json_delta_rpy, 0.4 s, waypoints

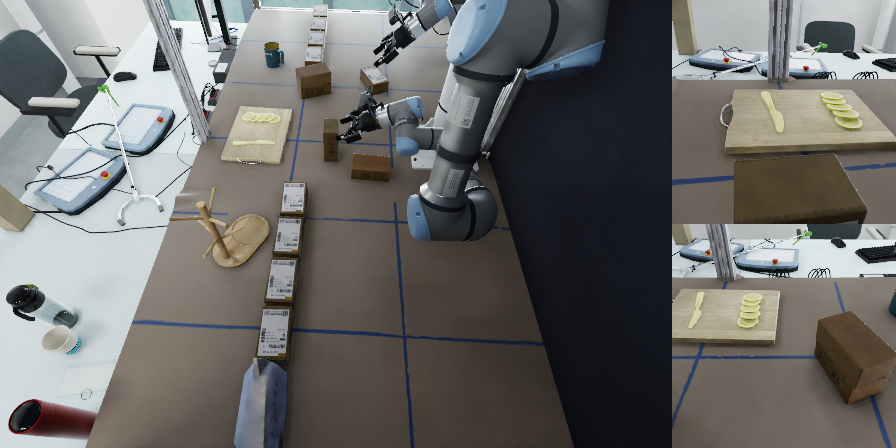R 290 -229 245, 72 -1 -69, -1 -100 0, 88. L 423 64 126, 85 -17 -50, -15 -99 8, 87. Camera 408 1111 1003, 1 -57 -82, -100 -3 1

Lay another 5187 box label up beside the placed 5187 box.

{"right": {"position": {"x": 0.0, "y": 0.0, "z": -0.1}}, "left": {"position": {"x": 17.5, "y": 1.3, "z": -10.2}, "rotation": {"roll": 4.6, "pitch": -0.5, "yaw": 8.1}, "grip": 1.00}}
